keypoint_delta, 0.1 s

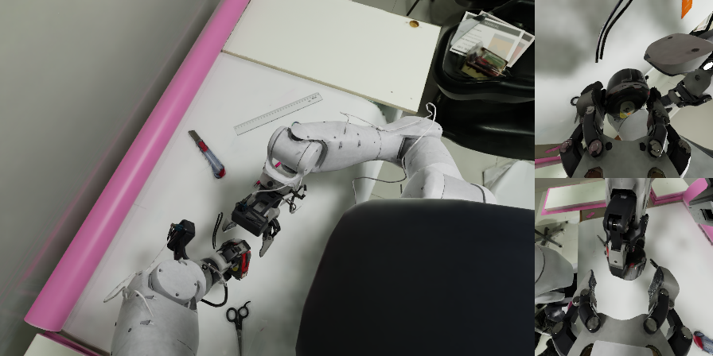R -55 761 152, -47 50 -73, -83 5 56, 95. L -75 779 124, 40 83 40, 64 -56 52, 69. Camera 917, 0 92 38, 100 0 0

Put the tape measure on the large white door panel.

R492505491500500502507502496 L500500500473523478527477521
